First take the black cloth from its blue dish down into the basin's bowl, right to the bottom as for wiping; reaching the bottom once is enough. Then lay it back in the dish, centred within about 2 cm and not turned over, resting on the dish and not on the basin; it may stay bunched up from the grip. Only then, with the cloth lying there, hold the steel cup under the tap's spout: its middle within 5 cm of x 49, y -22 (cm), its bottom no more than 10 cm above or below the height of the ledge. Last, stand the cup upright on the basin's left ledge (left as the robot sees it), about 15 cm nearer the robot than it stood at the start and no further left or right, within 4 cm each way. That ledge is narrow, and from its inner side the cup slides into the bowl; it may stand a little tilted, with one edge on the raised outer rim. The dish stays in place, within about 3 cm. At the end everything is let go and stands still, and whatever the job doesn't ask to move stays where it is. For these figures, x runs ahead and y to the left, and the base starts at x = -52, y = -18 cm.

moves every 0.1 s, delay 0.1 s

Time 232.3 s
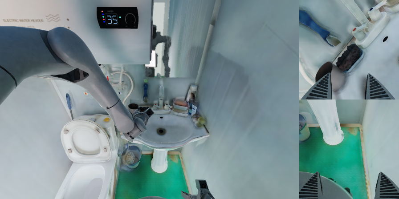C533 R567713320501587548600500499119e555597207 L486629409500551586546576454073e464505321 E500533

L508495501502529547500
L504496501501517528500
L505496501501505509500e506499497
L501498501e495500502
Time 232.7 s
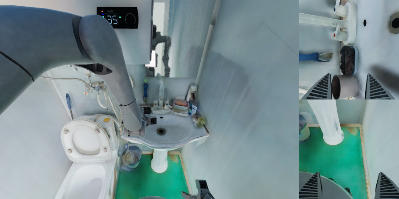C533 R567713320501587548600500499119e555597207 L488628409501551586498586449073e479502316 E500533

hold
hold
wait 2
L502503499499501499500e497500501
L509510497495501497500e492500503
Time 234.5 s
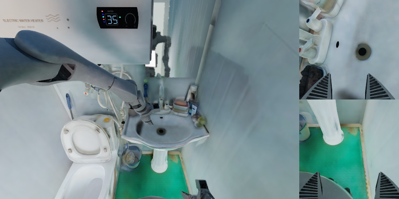C533 R567713320501587548600500499119e555597207 L500638408524586545519541411073e440506322 E500533

L474496505494495498500e479505497
L483499502496497499500e487503498
L492500500e495502499
hold
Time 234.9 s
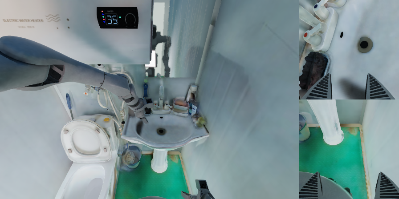C533 R567713320501587548600500499119e555597207 L494638409524588542523537410073e434507321 E500533

hold
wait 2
Le490510500
Le480521499
L496508495e476529499
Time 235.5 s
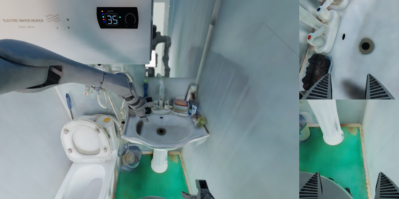C533 R567713320501587548600500499119e555597207 L495635411524587543522538410073e429512321 E500533

L494512493e478533498
L495512492e481534497
L495512491e483535496
L496512490e486536495
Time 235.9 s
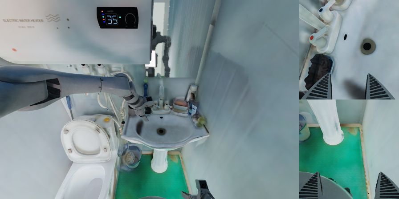C533 R567713320501587548600500499119e555597207 L494634411524587544523539411073e423523320 E500533

L497513490e489538494
L499513490e492538494
L500513489e495538493
L501512489e498539492
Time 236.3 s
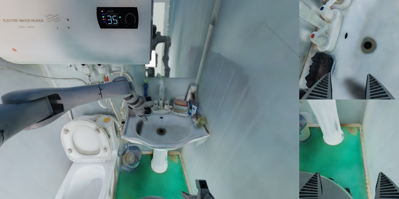C533 R567713320501587548600500499119e555597207 L493635411523587544523539411073e419537317 E500533

L504511490e501539492
L505512489e504538491
L506511489e507537491
L507510490e509537490
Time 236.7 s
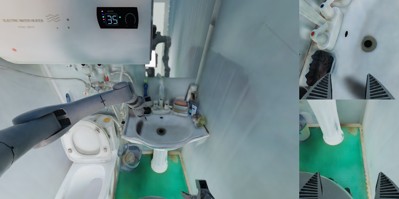C533 R567713320501587548600500499119e555597207 L492635411523587543523538411073e420552314 E500533

L508510490e512536489
L508510490e514535488
L508509491e516534488
L509509492e516529489
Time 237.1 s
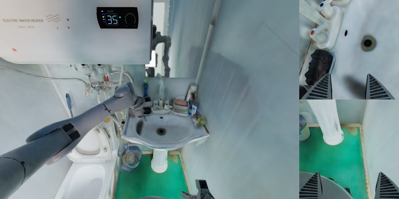C533 R567713320501587548600500499119e555597207 L491635411522587543524538411073e423564310 E500533

L510508492
L508506493
L504501498
L503500499
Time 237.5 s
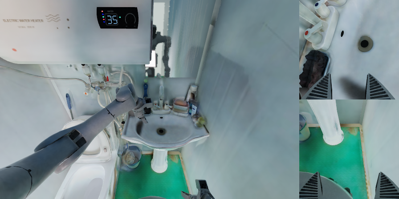C533 R567713320501587548600500499119e555597207 L493638409523588542523537410073e426569308 E500533

L503499499
L502499499
L502500499
L502499500
L502499500
L502499500
L502499500
L502499500
L502499500
B507501500
B512501500
B517501500
B520501500
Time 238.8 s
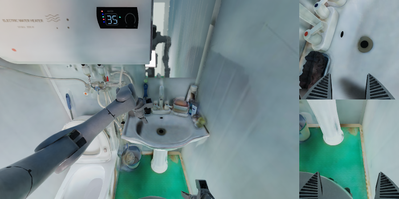C533 R567713321501587548600500499119e555597208 L494638410524588542523537410073e426569309 E500533

B522501500
B522501500
B522501500
B522501500
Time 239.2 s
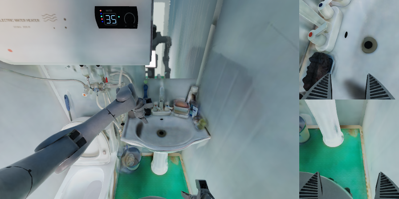C533 R568717316501587548600500499119e556601203 L495642405524588542523537410073e428574304 E500533

B522501500
B522501500
B523501500
B523501500
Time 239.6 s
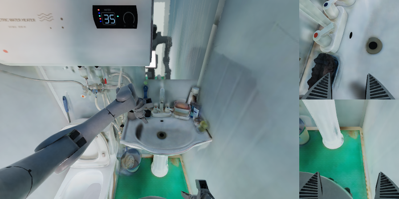C533 R568716318501587548600500499119e556600204 L495640406524588542523537410073e427572306 E500533

B523501500
B523501500
B522501500
B522501500
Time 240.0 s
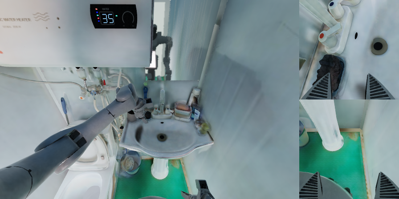C532 R565711319501587548600500499119e553596206 L492636408524588541522537410073e424568308 E500533

B522501500
B522501500
B522501500
B523501500
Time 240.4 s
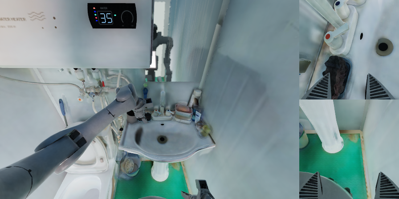C532 R565713319501587548600500499119e552597206 L492638408524588541522537410073e424569308 E500533

B523501500
B523501500
B523501500
B522501500
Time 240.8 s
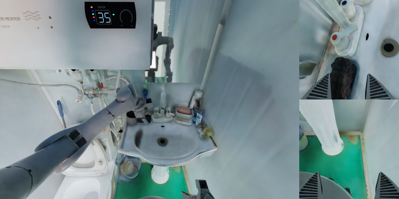C533 R567715317501587548600500499119e555599203 L494639405524588542523537410073e426571305 E500533

B522501500
B522501500
B517501500
B512501500
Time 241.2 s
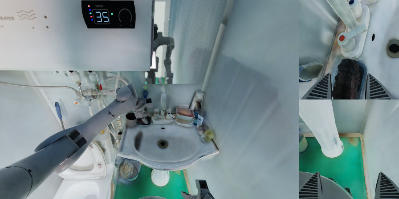C532 R566713319501587548600500499119e554597205 L492638407524588542523537410073e425569306 E500533

B508501500
B505501500
hold
hold
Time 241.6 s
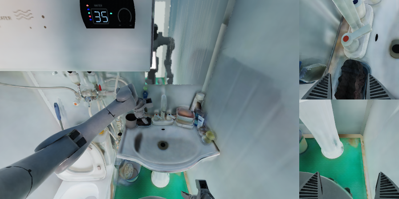C532 R564713314501587548600500498119e551598201 L492638403524588541522537410073e423570304 E500533

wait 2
L500502500e501499501
L499507502497502501500e504494505
L498513502492503501500e508486511
L499513503490504500500e510480515
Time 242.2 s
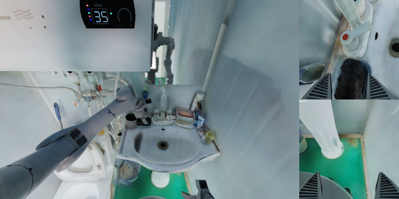C532 R564713314501587548600500498119e551598201 L491642404524590536519532407073e425567306 E500533

L499510504490505499500e511477516
L498506504490504498500e511476516
L499502502491503497500e511477514
L499499502493502497500e508480510
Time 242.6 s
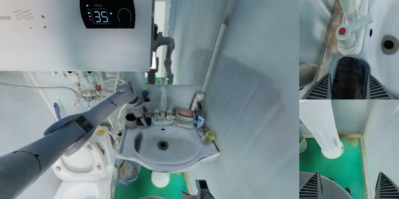C532 R564713314501587548600500498119e551598201 L491646404529593521515517403073e429559311 E500533

L499498501496502498500e505487506
L500497500e501495502
hold
hold
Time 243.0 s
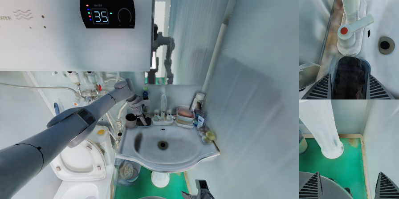C532 R564713314501587548600500498119e551598201 L490645405531594517513514402073e431555314 E500533

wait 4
L500500501500500500495
L500501502500500500495
L500502502500499500494
L500502501501499500494
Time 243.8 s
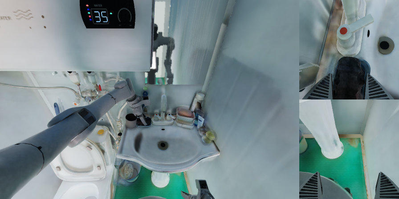C532 R564713314501587548600500498119e551598201 L491646405531594517513513402067e431554314 E500533

L499502501501500500495e496489503
L498502500500500500494e496488503
L491496506501498501494
L496499503500499500494
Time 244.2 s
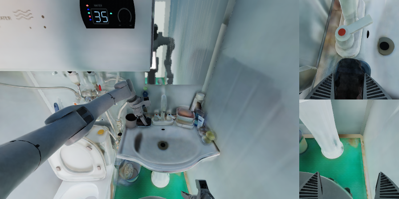C532 R564713314501587548600500498119e551598201 L491646405531593517513514402056e430553314 E500533

L497500501500499500494
L498500501500499500494
L499500501500500500494
L499500500500500500494
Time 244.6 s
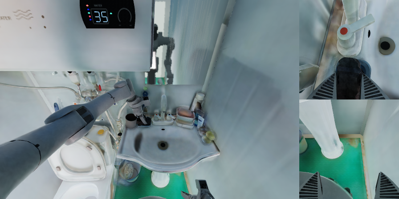C532 R564713314501587548600500498119e551598201 L491646405531593517513514402047e430552315 E500533

L500500500500500500494
L500500500500500500494
L499500500500500500495
L499500500500500500495
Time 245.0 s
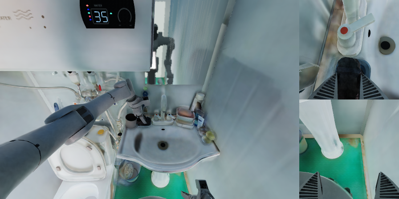C532 R564713314501587548600500498119e551598201 L491646405531593517513514402044e430552315 E500533

L499500500500499500507
hold
hold
hold
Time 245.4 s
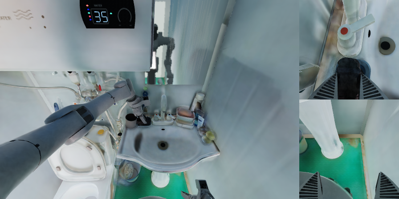C532 R564713314501587548600500498119e551598201 L491646405531593517513514402043e429553314 E500533

hold
L500495500505498501500
L502489500510497502500
L500493498507498501500
L500494497506497501500e484503493
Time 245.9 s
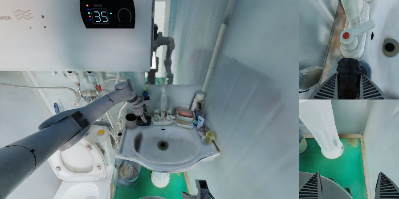C532 R564713314501587548600500498119e551598201 L492643405530592526516522404043e424556311 E500533

L502490499510496501500e483503492
L501488499509497501500
L501493493507498501500
L503494489508498501500
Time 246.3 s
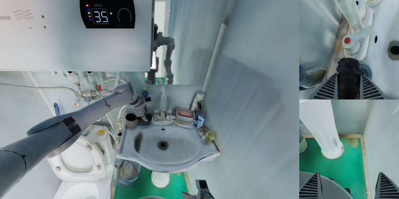C532 R564713314501587548600500498119e551598201 L493638404527587540520536409043e419560307 E500533

L504494487508497501500
L502497490506498501500
L501499489503499501500
L500500487502500501500
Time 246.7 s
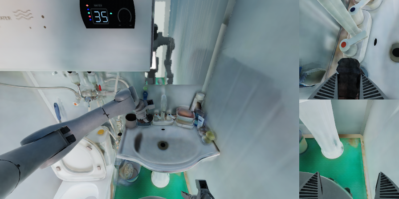C532 R564713314501587548600500498119e551598201 L495636400525585547522542412043e416564304 E500533

L501500488503500500500
L500501489
L499501489502500501500
L499500492
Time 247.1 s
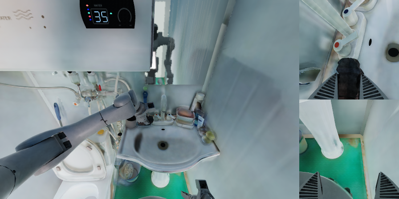C532 R564713314501587548600500498119e551598201 L495636396525583550522545414043e414566301 E500533

L500501492502500500500
L499500493e499510492
L499501493501499501500
L502502492501500500500
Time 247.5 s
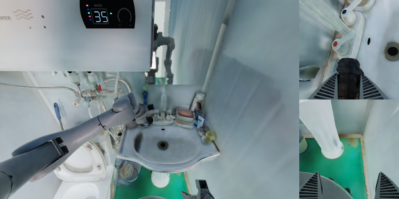C532 R564713314501587548600500498119e551598201 L494636393524582552522547415043e413569299 E500533

L503500493
L500500496
L499500497501499501500
L499499497
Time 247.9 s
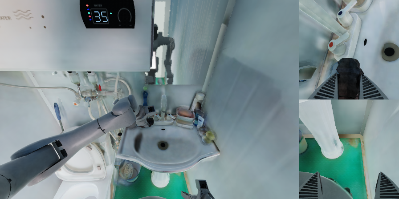C532 R564713314501587548600500498119e551598201 L495636391524582553522548415043e413571298 E500533

L501499496502500500500e501508494
L501499497e501509493
L503503494
L503500496
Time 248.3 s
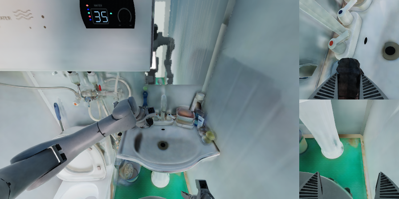C532 R564713314501587548600500498119e551598201 L495636389524581554523549416043e413572297 E500533

L502499497
L501499497
L500500497
L500500497501500501500e501506495
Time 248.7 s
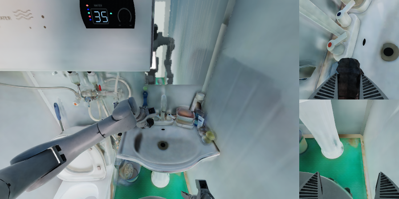C532 R564713314501587548600500498119e551598201 L496635389524580554522550416043e413573296 E500533

L500501497e502507495
L503502495
L502500496
L501499497501500500500
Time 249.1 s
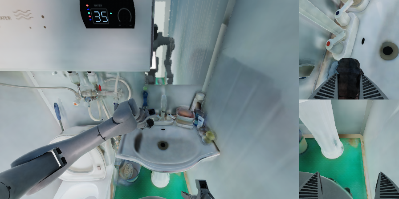C532 R564713314501587548600500498119e551598201 L496636387524580555522550417043e414574295 E500533

L500499498
hold
hold
hold
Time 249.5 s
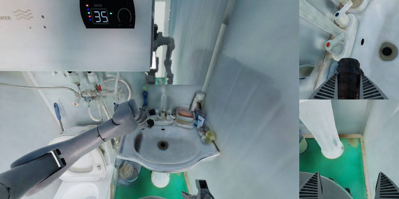C532 R564713314501587548600500498119e551598201 L496636387524580555522551417043e415577294 E500533

hold
L508511498500502500500e505508495
L528537489499505500500e519526488
L551567473496508500500e536542477
L568585454493511499500e546549468
L569581444492511498500e545543464
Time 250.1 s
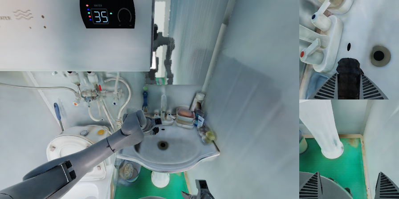C532 R564713314501587548600500498119e551598201 L512657379528581551513549414043e424587288 E500533

L550555454494508498500e532528473
L524524476497504499500e515512487
L507506494
hold
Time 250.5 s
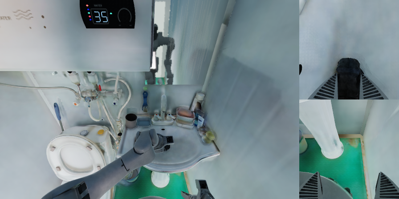C532 R564713314501587548600500498119e551598201 L524671368532584544508545411043e433596280 E500533

hold
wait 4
L500503501
L500506501
L501506500
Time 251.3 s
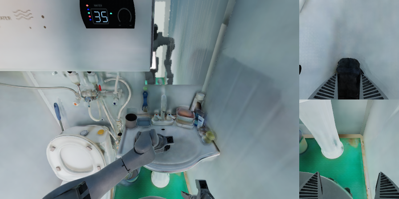C532 R564713314501587548600500498119e551598201 L524672369532583545507545411043e434596280 E500533

L503505500
L503505501
L502505501
L502504501
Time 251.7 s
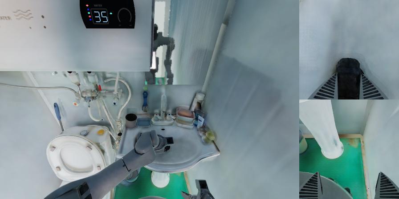C532 R564713314501587548600500498119e551598201 L524675369532584545507545411043e434596280 E500533

L502502501
L503500502
L503500503
L503499504
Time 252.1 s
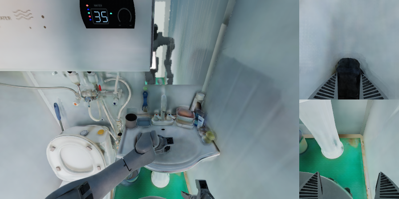C532 R564713314501587548600500498119e551598201 L525676370532584544507545411043e435596280 E500533

L502499504
L502498503
L502499502
L502499502
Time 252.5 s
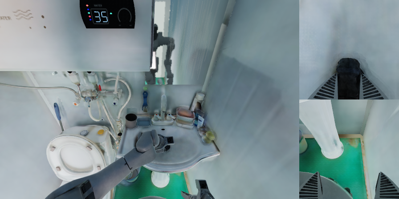C532 R564713314501587548600500498119e551598201 L525676371532584544507545411043e436596281 E500533

L502499503
L502498504
L503498503
L503499503
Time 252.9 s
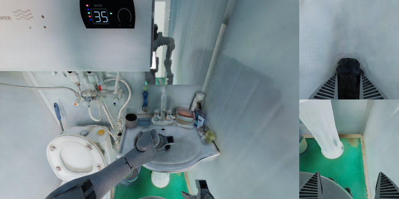C532 R564713314501587548600500498119e551598201 L525676372532584544507545411043e436595282 E500533

L502499503
L502498503
L502498503
L502499501
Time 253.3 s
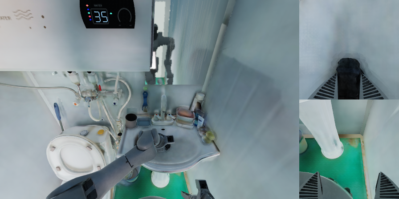C532 R564713314501587548600500498119e551598201 L526676373532584544507545411043e437595282 E500533

L502499501
hold
hold
hold
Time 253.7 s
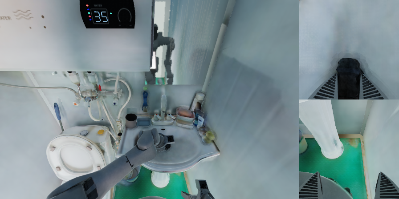C532 R564713314501587548600500498119e551598201 L526676373532584544507544411043e437595282 E500533

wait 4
L499500499
L499501498
L499501497
L499501497
L498502497
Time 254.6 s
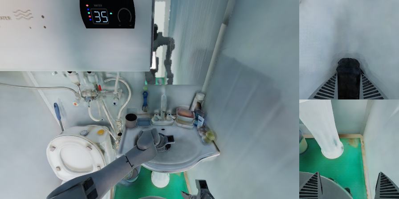C532 R564713314501587548600500498119e551598201 L526676372533584544508544411043e437595282 E500533

L498502497
L498502497
L499501498
L498501498
